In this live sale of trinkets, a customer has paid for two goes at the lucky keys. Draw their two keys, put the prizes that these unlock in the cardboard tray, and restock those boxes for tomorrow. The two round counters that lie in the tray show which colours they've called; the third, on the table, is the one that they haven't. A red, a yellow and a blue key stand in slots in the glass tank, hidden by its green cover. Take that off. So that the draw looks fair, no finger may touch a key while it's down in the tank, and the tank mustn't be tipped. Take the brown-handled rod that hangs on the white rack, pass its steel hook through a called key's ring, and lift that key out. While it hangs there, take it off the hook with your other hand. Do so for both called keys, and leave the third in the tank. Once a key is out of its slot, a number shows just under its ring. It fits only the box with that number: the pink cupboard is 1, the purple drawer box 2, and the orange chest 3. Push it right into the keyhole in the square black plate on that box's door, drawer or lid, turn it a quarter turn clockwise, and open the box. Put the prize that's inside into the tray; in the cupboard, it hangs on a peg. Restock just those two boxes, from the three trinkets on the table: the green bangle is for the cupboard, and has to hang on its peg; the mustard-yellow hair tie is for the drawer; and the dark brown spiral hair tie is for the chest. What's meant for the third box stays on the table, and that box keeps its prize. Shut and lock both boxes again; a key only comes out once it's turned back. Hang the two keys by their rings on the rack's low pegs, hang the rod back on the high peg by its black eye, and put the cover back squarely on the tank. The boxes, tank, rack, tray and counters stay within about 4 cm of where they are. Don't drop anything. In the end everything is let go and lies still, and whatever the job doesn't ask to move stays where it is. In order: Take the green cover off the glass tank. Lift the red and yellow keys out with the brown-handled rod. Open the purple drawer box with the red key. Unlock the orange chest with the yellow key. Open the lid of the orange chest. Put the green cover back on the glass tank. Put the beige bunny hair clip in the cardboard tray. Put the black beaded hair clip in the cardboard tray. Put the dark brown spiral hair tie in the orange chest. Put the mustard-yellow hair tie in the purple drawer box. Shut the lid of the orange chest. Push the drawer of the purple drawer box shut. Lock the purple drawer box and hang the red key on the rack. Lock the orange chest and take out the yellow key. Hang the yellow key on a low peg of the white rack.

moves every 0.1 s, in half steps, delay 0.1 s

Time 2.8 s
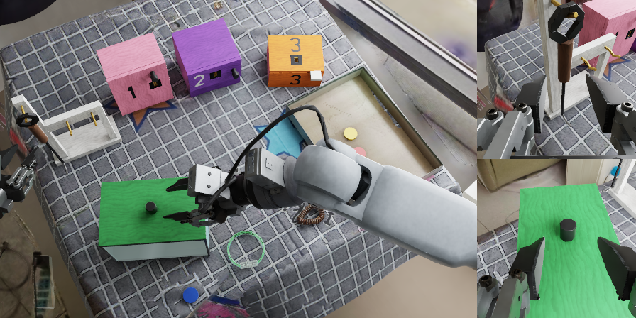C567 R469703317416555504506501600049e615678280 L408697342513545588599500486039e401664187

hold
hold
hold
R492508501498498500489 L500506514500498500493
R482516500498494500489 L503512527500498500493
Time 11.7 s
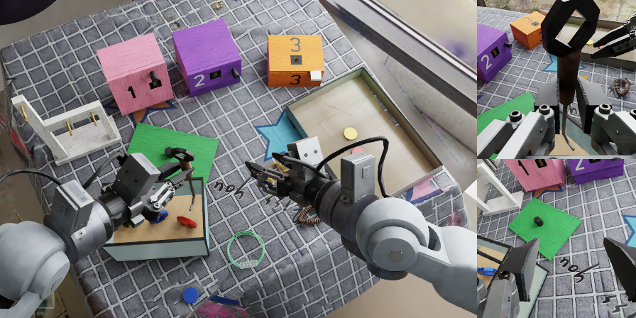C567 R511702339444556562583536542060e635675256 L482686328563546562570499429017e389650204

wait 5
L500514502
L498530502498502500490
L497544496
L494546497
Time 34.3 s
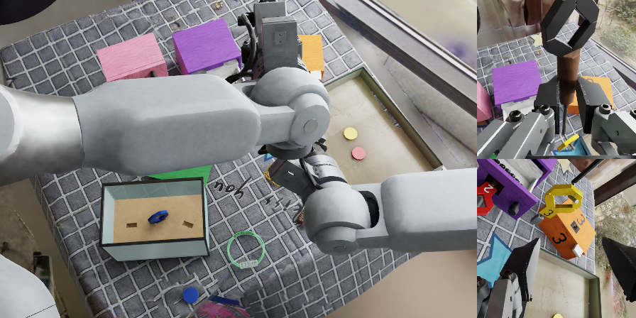C567 R525702366487545588558431543058e624646299 L515667385496554584600496508017e438595294

R495504495 L521522511498494498490e522534517
R492500497e495490507 L510514501e503526508
R494500497e497490508 L509512495
R492500497 L507508495
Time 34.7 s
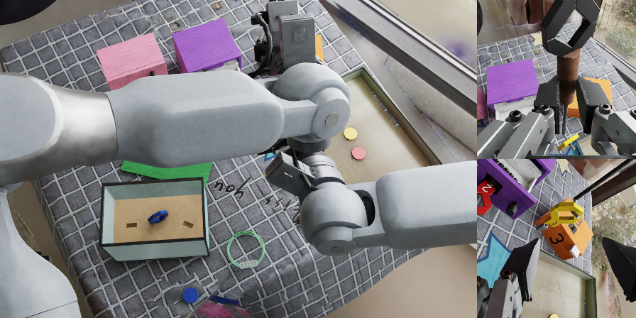C567 R525702367488544589557430543058e622642302 L518670388493554584599496511017e444599297

R495502495 L507508495
R496502498 L507510495
L505508495
L504504497
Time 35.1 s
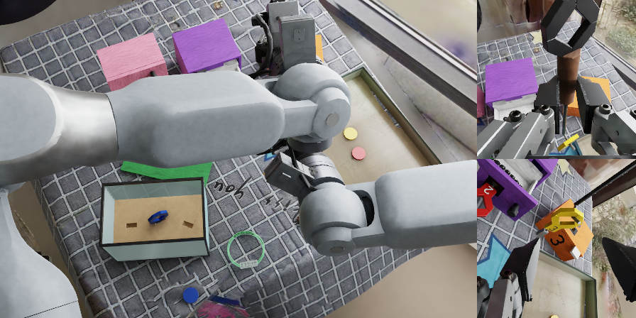C567 R524702366487545589557430543058e621642303 L518670387493554584599496511017e444600297

L504502499
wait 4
R499506512
R497512524502498500500
R499516538
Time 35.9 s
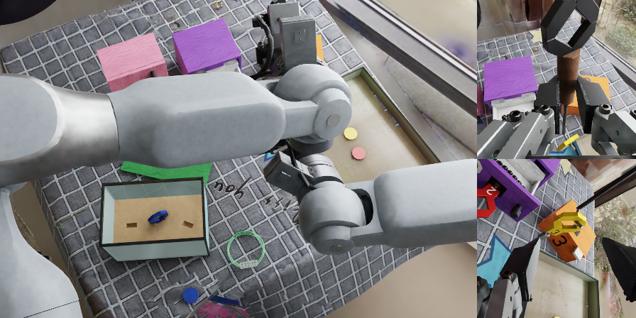C567 R523703368486544588557431544058e620641304 L519671387493555583599495512017e444600297

R499522544e477468525
R498522548504500500500e470464531
R500520550
R503522543 Le492514501
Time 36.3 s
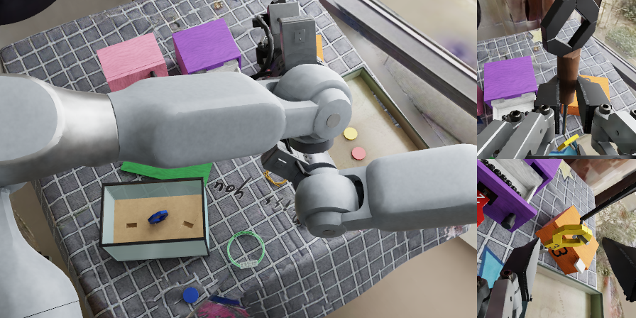C567 R522707376485543589557431544058e617637307 L519671387493555583599495512017e444600297

R499516538 Le492514501
R499506522e482484514 L496500500
R503502508e489484511 L496498501
R502498502504500499472 L498498502
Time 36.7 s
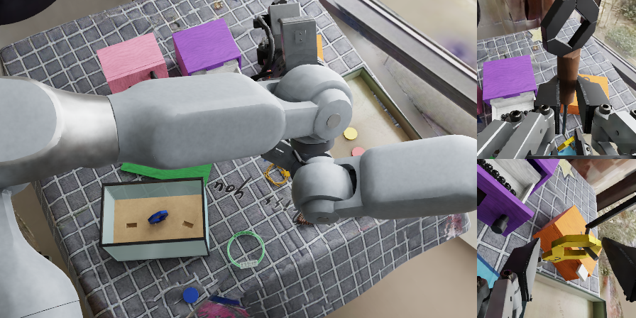C567 R522710381485543589557430543058e614636309 L519671387493555583599495512017e443602298

R504500502502500498472
R502502500500500500481
R502502500500500500491
R502500500500500500491
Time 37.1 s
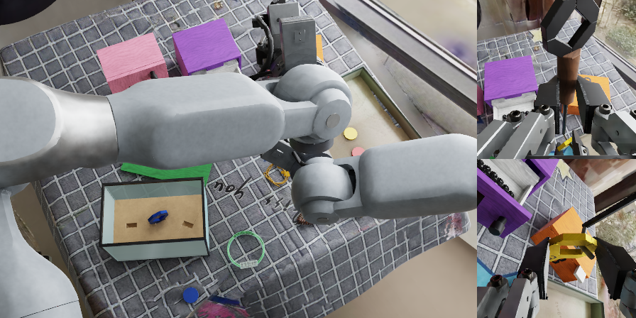C567 R522710381485542589557430543040e613635310 L519671387493555583599495512017e443602298

R502500500500500500491
L500504500
L500510500
L495514505
Re486476512 L489518511
Re482470516 L479516520
R498496502 L474510527
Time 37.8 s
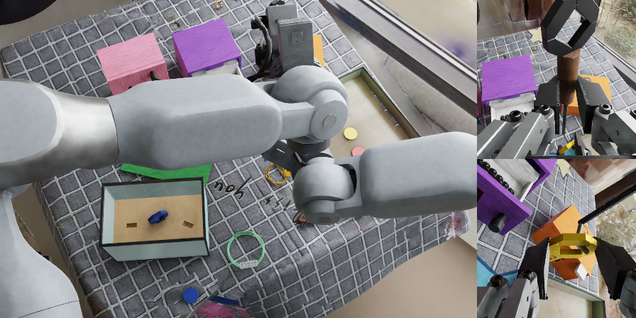C567 R522710381485543589557430543040e613633310 L518673388494555583599495511017e442603298

L477506525e484520498
L479508522e484524498
Re487480510 L489508509
Re487480510 L496504503
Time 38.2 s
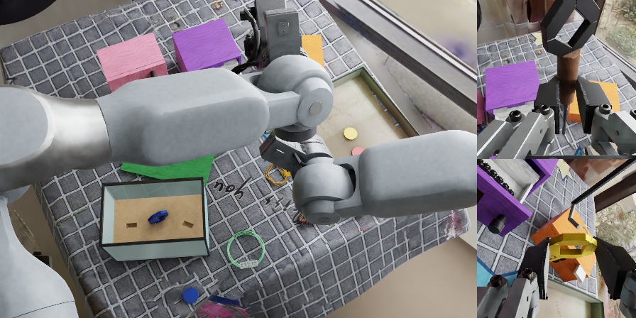C567 R522710381485543589557430543040e612632311 L514674393493555583599495512017e440606297

hold
hold
hold
hold
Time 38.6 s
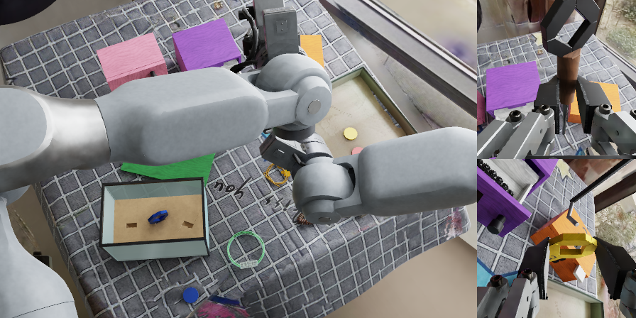C567 R522710381485542589557430543040e611630312 L514674393493555583599495512017e440607297

hold
hold
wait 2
R509498507500488500490 L492486497
R518496514500474500490 L483468494
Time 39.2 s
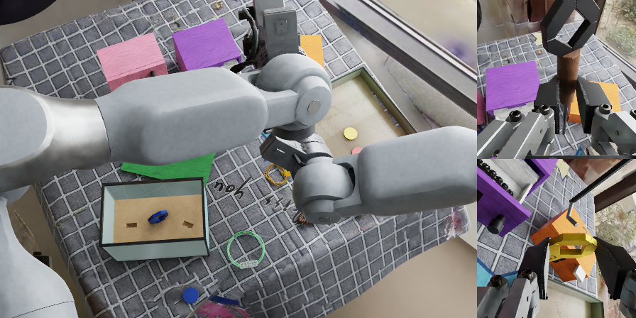C567 R522710381483542589556430544040e612628312 L514674393493555583599495512017e439606297

R541496525500468498490 L460442485
R543496527500462498490 L442432477502502500490
R545494540502460496490 L420472462502506500490
R544494548502462496490 L409518450502508500490
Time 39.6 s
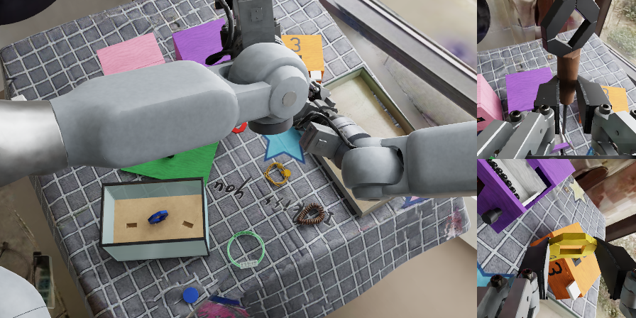C567 R526709386456542579540430559040e624618306 L501664389494554584599495510017e426602289

R539494563502462498490e531482476 L398548441502508502490
R533494575502462498490e515496490 L403546440502510502490
R531492591502464496490 L401548437500510502490
R524490598502462496490 L403544440500510502490e411528404
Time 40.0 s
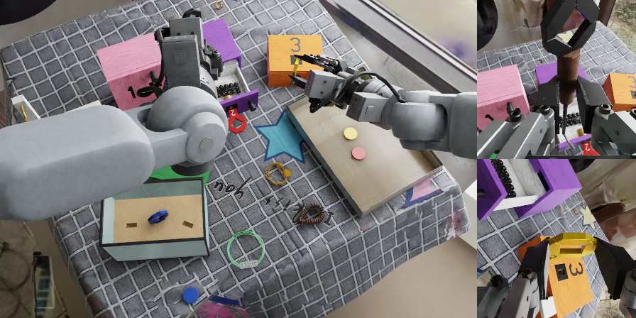C567 R530708395436542564522430568040e627615304 L481672380498552585600496505017e408603276

R518494597504466497490 L402542444502508502490e418528397
R523504594504470497490 L400548443502508500490
R517524559502484498490e459562519 L400548441500508500490
R522534537e486556502 L396546443500506502490
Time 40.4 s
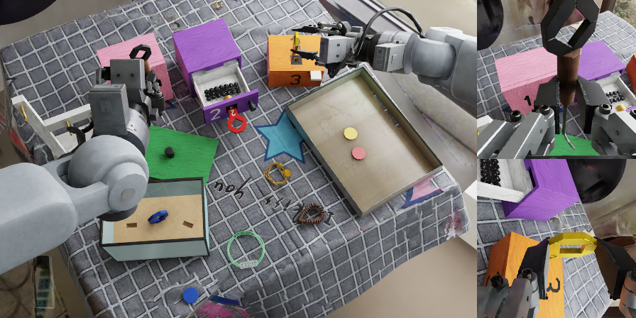C567 R531708412422542546502429570040e617621310 L457682367503551586600497498017e391609251

R509528507 L400542445502508502490
R502510502 L396542447502506500490
L394540448502506500490
L389540450504506502490
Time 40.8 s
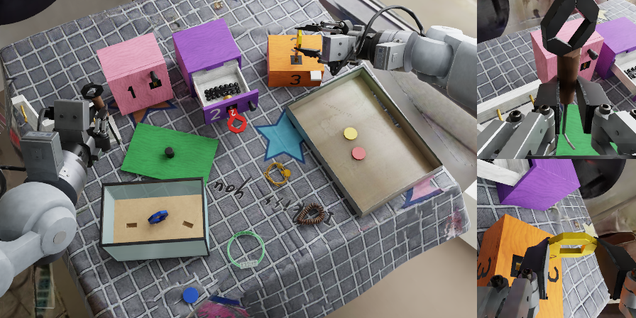C567 R532712413422542546503429570040e616626310 L439690358508550586600498492017e384613229

Re509514493 L389540452504504502490
Re509516493 L393540452502504500490
R506500503 L420530466
R504502500 L440520478502500502490
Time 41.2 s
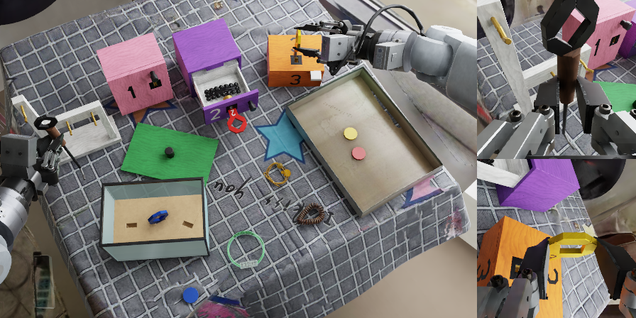C567 R532712413422542546503429570040e617628310 L418697348512548587599499487017e383617210

L477506491
L488504497
hold
hold
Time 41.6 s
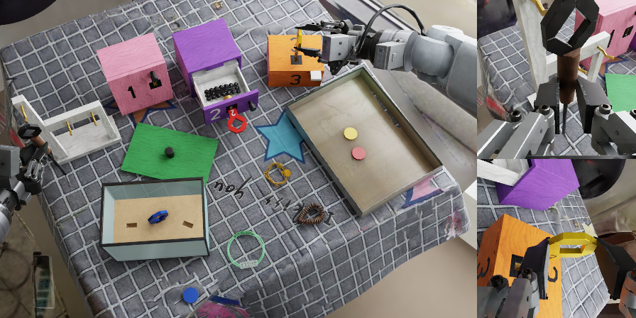C567 R532712413422542546503429570040e617628309 L413699346512547587599500486017e383618206

hold
hold
hold
R502506498500498500490
R502510498500496500490
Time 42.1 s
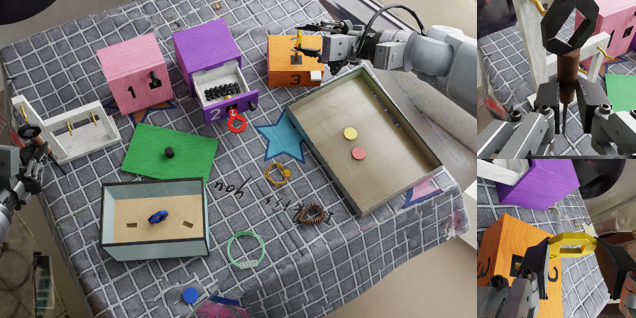C567 R533712413422542546503429570040e617628309 L413699346512547587599500486017e383618206

R502508500
R500506502
R498508500
R498512500502498500490e501524494
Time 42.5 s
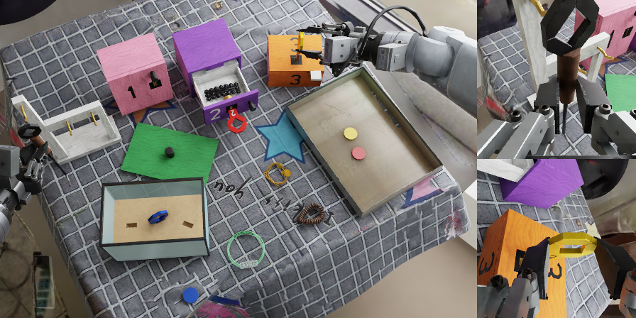C567 R533714413422543545502429570040e616630309 L413699346512547587599500486017e383618206

R496510500e503526494
R500508502
R502508502
R500506502
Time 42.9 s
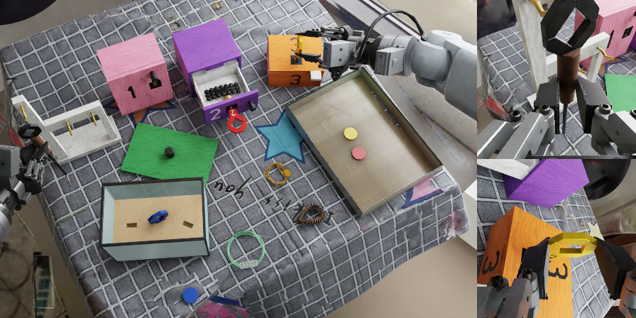C567 R533716413421542545502429570040e616633309 L413699346512547587599500486017e383618206

R498508502
R498510500
R500512500e501522494
R500508500e503522492
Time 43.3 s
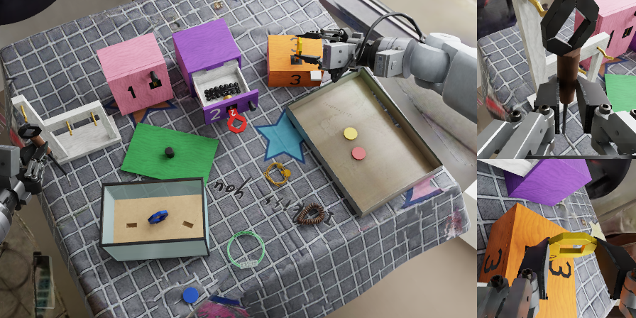C567 R533718413421542545501428570040e615635309 L413699346512547587599500486017e383618206

R500508502
R500510500
R500512500
R500510500
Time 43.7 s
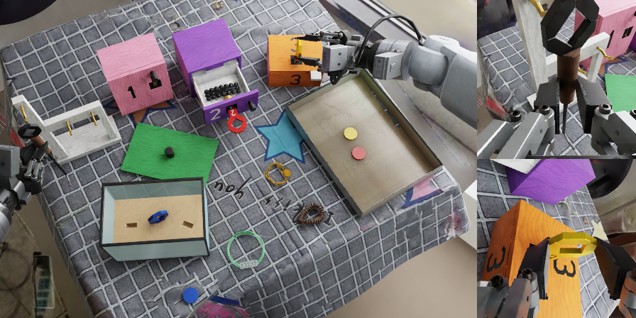C567 R533720413421542545502429570040e615638308 L413699346512547587599500486017e383618206

R500510500
R498506500
Re500512496
Re502510496
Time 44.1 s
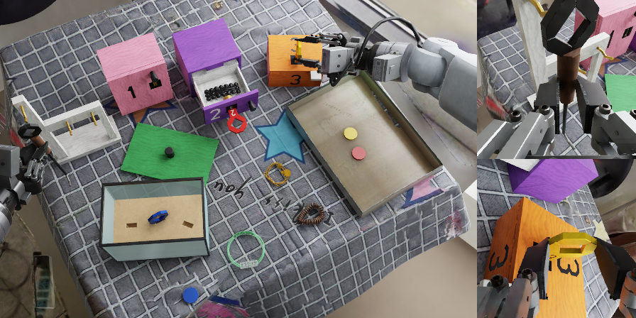C567 R533721413421542545502428570040e615639308 L413699346512547587599500486017e383618206

hold
hold
hold
R500502502500514500490 L495500509
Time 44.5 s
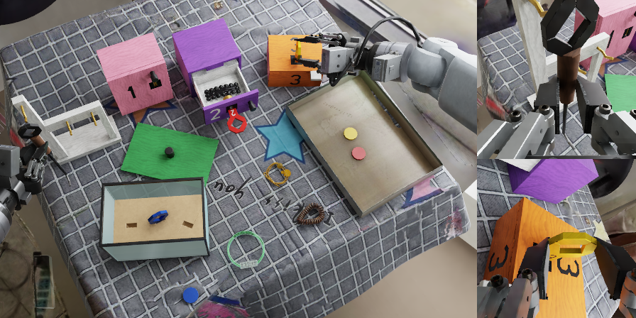C567 R533721413421542545502428570040e616639307 L413699346512547587599500486017e383618207

R502502502500526500490 L489500521500504500490
R500502496498538500490 L485502526
R500502496498548500490 L478504528
R499502494498550500490 L483508522
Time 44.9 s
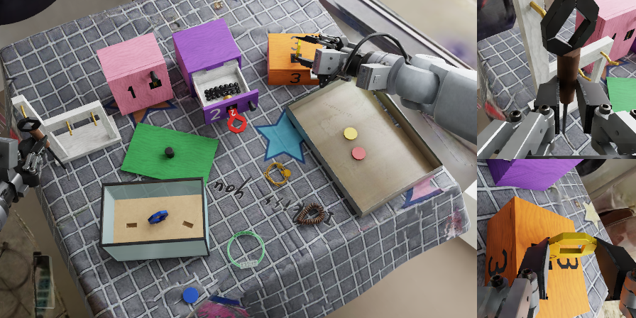C567 R533721415434542562518428567040e621638304 L412699350514547587599500484017e383617210

R499502492498550500490e512528481 L484512518
R499502492500550500490e498540488 L489514511
R499502494500550502490 L494518503
R495502493498548502490 L496514500
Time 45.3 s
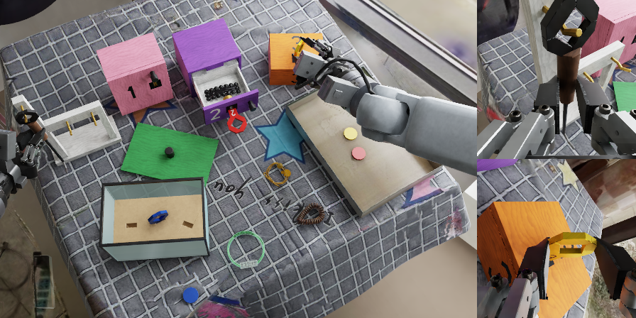C567 R535721415463542583542428555040e622643302 L410701353514547587599500484017e383617215

R497502494498548502490 L496510498
R497502496500550502490 L496506498
R494502497500550502490 L496506498
R496502498498550502490 L496506498
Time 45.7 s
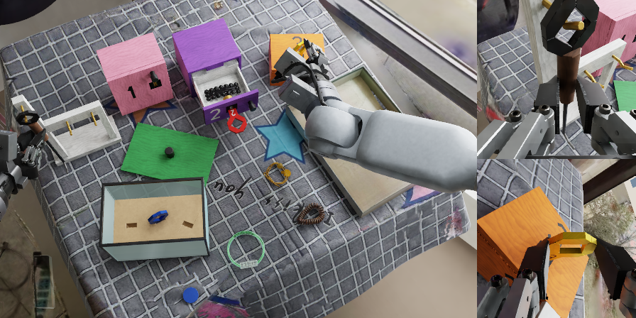C567 R536721415496542591560428536040e610653304 L410701353514547587599500484017e383617215

R496504498498550502490 L498504498
R496504500500550502490
R498504500500552502490e374524511
R496504500500544502490e387504514
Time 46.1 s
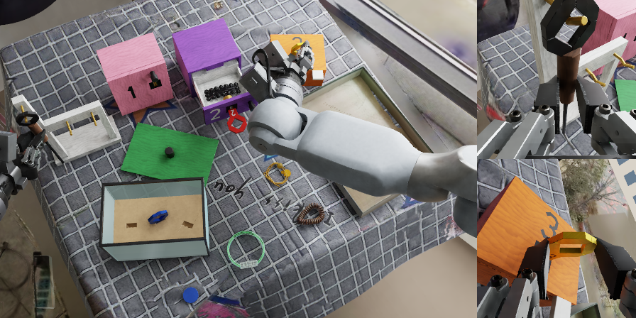C567 R537721415530542586569428511040e590664305 L410702353513547587599500485017e383617215

R496502501500534502490
R498502502500518502490
R498504502498506502490
hold
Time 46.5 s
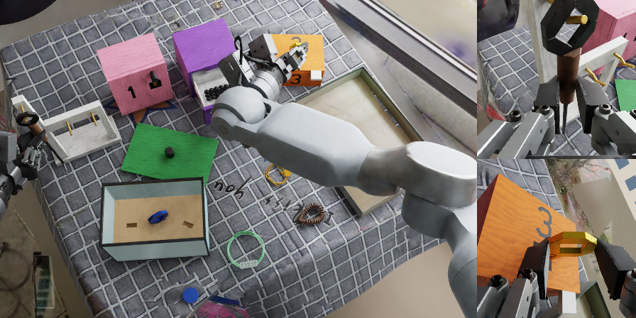C567 R536721415546541578569428497040e574665306 L410702353513547587599500485017e383617215

hold
hold
hold
R498502500500500502518 L500500500500500498517
R498502500500500502518 L500500500500500498517
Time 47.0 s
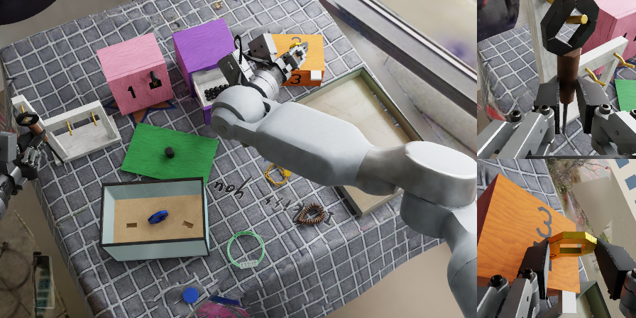C567 R536721415546542578569428497042e573664306 L410702353514547587599500485019e383617215

R500502500500500502513 L498500500502500500513
hold
hold
hold
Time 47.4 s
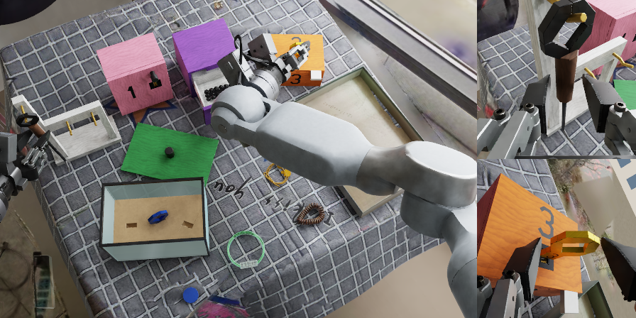C567 R536722415546542578570429497056e573664306 L410702353514547587599500484032e383617215

hold
R492492487 L498492486
R483484472 L496484471
R491488446502498514487 L511478457498506502517
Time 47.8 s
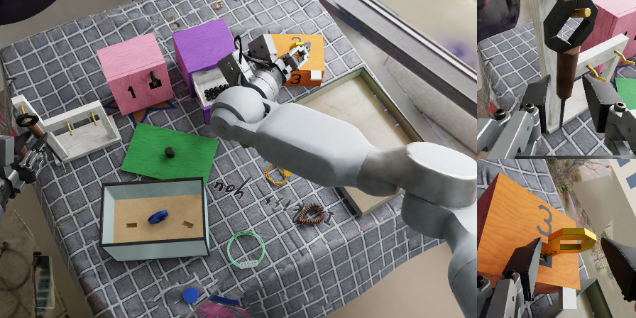C567 R536721413547542578570429497056e576665305 L408702351513547587599500485032e383617212

R507496430504498529487e594504491 L527476447496514503517
R534512420506496549491e646502474 L565494460489532507511
R542512419510492564500 L598516476482546512500
R540522438509492572500 L604524505480552516500
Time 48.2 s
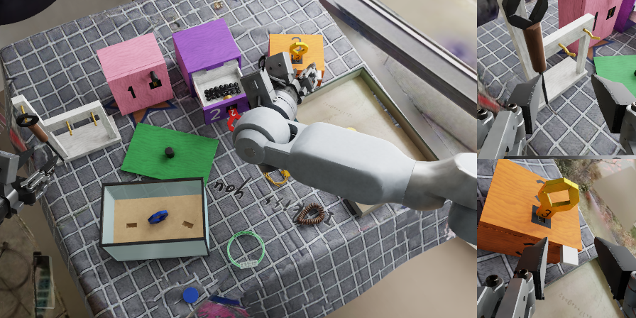C567 R542722397530551580590456495044e598667299 L420703340528556578593503464048e383618208

R520522466511492574500 L598526524478554515500
R513514490509496558500e583512432 L587526543480554516500
R514514498505498541500e553514446 L580530552480552518500
R502506500503498523500 L574536552480550518500
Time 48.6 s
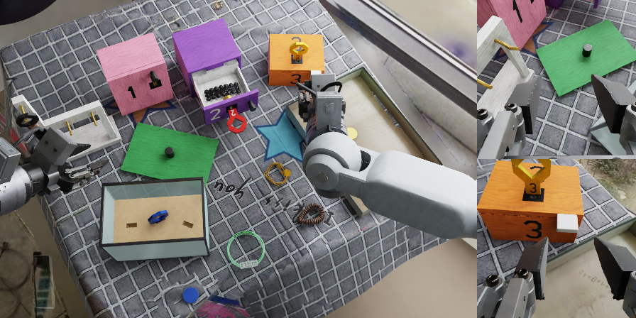C567 R545726394505554584600496497044e619668288 L439709345546570555574504433048e384613228

R506502499 L570540551480546516500
R496498500 L555552543486532512500
L546560536493520507500
L534574518496510503500
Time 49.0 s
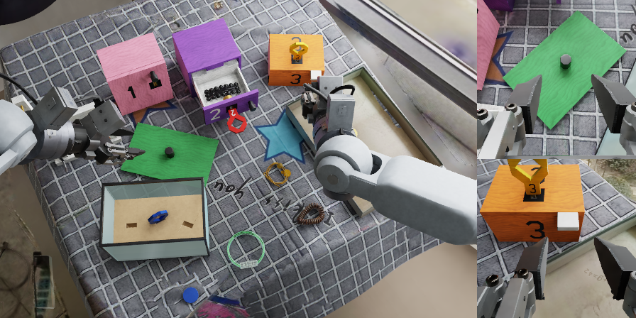C567 R546727394501553585600502497044e622669285 L453718353552580531551500414048e393610257

L533578514
L523562509
L520542504
L509518507
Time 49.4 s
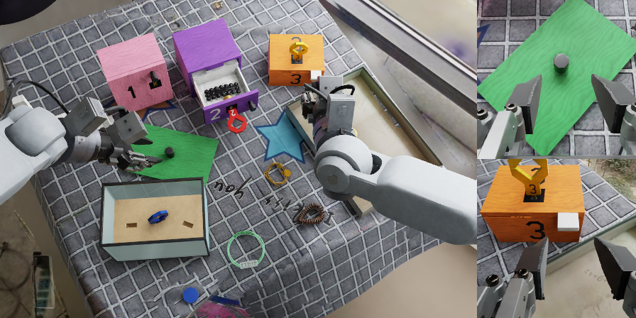C567 R546727394501553585600502497044e622669285 L459732355552581528549500413048e399616267

L506504503
L503496504
L503496504
L503496504
L504496502
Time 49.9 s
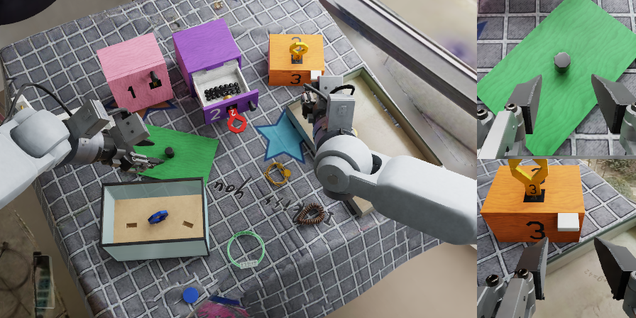C567 R546727394501553585600502498044e622669285 L459734356551581528549500413048e399617268

L504498500
L504498500
hold
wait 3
R501506510500502500495 L505508505500500500490
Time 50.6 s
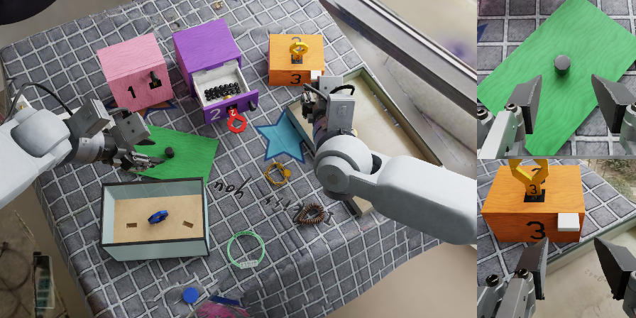C567 R546727394501553585600502498043e622669285 L460734356552581528548500413048e400617268

R499512522500502500495 L511518509500500500490
R502516534 L517534512500500502493
R505520541 L518542514
R507520537 L519536512
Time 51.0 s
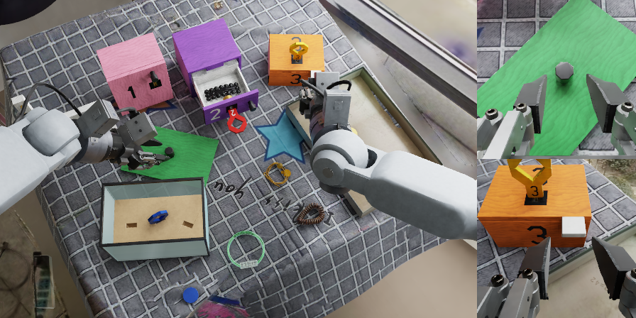C567 R545729398501553585600502497039e619670286 L463738358551581528548500412039e402620271

R506518531 L511530511
R506510519 L501516506
R505504507 L498506502
R502500500500502498480 L496502501500500500470
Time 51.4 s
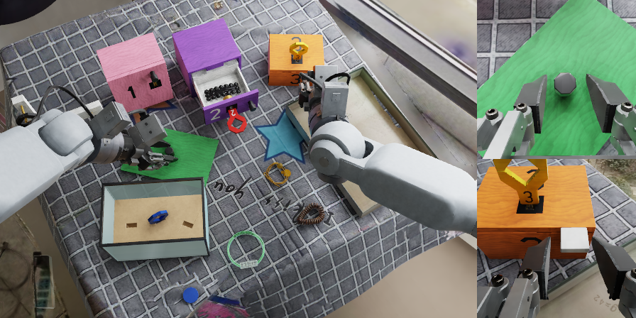C567 R545732403502553585600502497039e616670288 L466742360551581528548500412039e405623274

R502500500500502498480 L496502501498500500470
R500500500500500500486 L496502500498500500480
R500502500500498500495 L498504498500500500491
R500502500500500500495 L498504498500500500491
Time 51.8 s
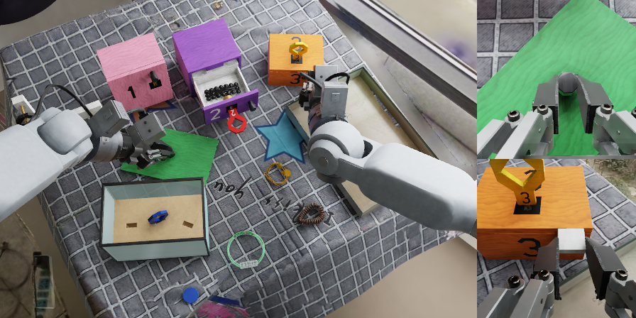C567 R546732403502553585600502496024e616670288 L465742360551581528548500412018e405623275

R498502500500500500495 L498502498500500500491
R500490500498500500505 L498488498
R500478502 L498474498
R500468504498500500500 L500462502e496468498
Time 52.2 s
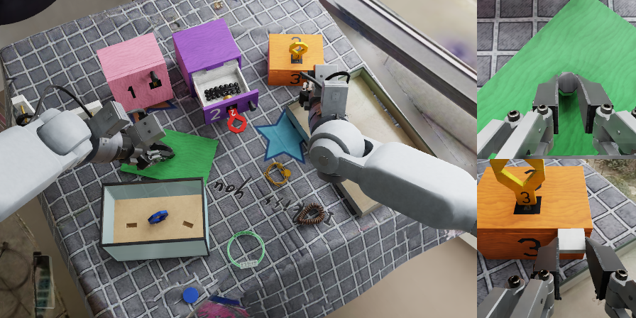C567 R546731403503554584600501496024e616670288 L465741359551581528548500412018e405622274

R499460508498500502500 L501458504e498468498
R499468510e502500498 L502476502
R499478508e499506496 L502490500
R500488504
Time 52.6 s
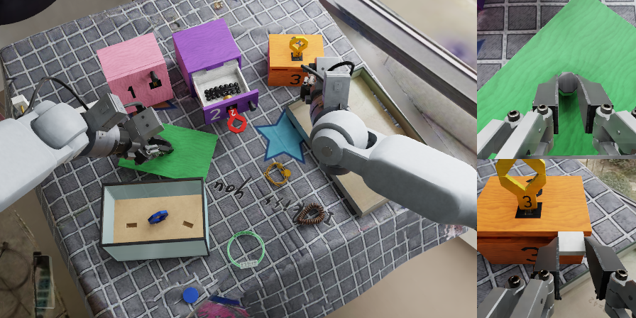C567 R546727403502556583600501496024e617669289 L465736360551581528548500412018e404618274

R500490504 L498496502
R500490504 L500496502
R500490504 L500496502
R500492504
R500494504
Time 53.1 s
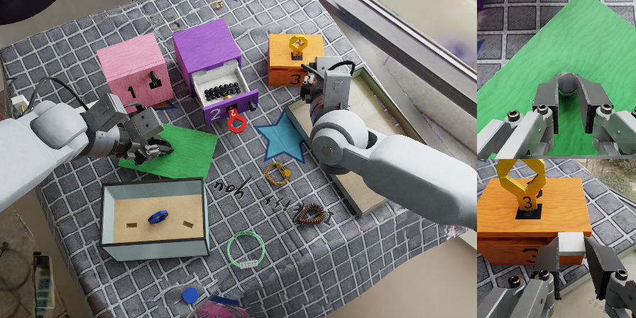C567 R546727404502556583600501496024e617669288 L465736360551581528548500412018e404618273

R500496502
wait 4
R501484504 L496488498
R503470508498500500500 L491474495
R502456516494500499500 L493444495
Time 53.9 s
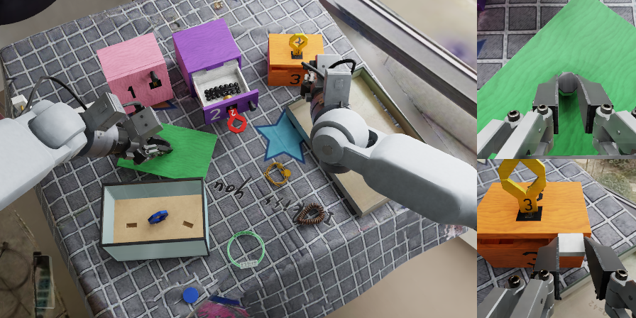C567 R545725404502556583600502496024e617669289 L465734359551581528548500412018e403616272

R503450523494500499500 L499420496
R502446532496500501507 L508400497500498500490
R504460531492500499500 L513392492
R508472533490502499500e483488520 L519390476502490498490
